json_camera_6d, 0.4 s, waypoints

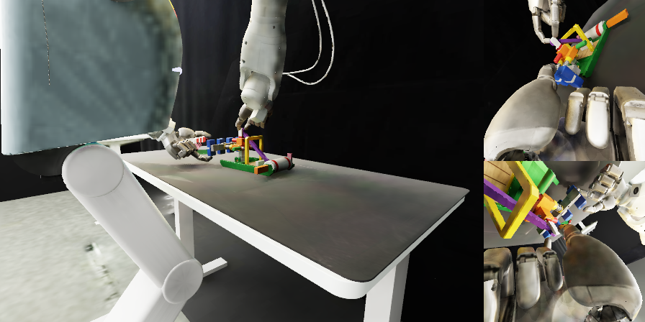R 4 -122 927, -46 69 55, -66 15 -74, 28, tips -37 -77 202, -32 -109 200, -18 -75 101, 2 -78 93, 20 -85 82. L -127 -54 944, 98 0 -22, 3 99 16, 68, tips -56 62 199, -56 142 199, -21 77 100, 0 79 94, 18 86 83. Camera 200, 0 -98 -19
{"right": {"position": [0.004, -0.122, 0.927], "rotation": [0.590, 0.707, -0.389, -0.661, 0.148, -0.735], "gripper": 0.028, "thumb": [-0.037, -0.077, 0.202], "index": [-0.032, -0.109, 0.200], "middle": [-0.018, -0.075, 0.101], "ring": [0.002, -0.078, 0.093], "little": [0.020, -0.085, 0.082]}, "left": {"position": [-0.127, -0.054, 0.944], "rotation": [-0.214, 0.159, -0.964, 0.030, 0.987, 0.157], "gripper": 0.068, "thumb": [-0.056, 0.062, 0.199], "index": [-0.056, 0.142, 0.199], "middle": [-0.021, 0.077, 0.100], "ring": [0.000, 0.079, 0.094], "little": [0.018, 0.086, 0.083]}}

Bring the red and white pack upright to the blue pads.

{"right": {"position": [0.007, -0.127, 0.923], "rotation": [0.591, 0.707, -0.388, -0.659, 0.147, -0.737], "gripper": 0.030, "thumb": [-0.037, -0.078, 0.202], "index": [-0.032, -0.109, 0.200], "middle": [-0.018, -0.075, 0.101], "ring": [0.002, -0.078, 0.094], "little": [0.020, -0.085, 0.082]}, "left": {"position": [-0.132, -0.053, 0.945], "rotation": [-0.215, 0.160, -0.964, 0.029, 0.987, 0.157], "gripper": 0.071, "thumb": [-0.056, 0.062, 0.199], "index": [-0.056, 0.142, 0.199], "middle": [-0.021, 0.077, 0.100], "ring": [0.000, 0.079, 0.094], "little": [0.018, 0.086, 0.083]}}
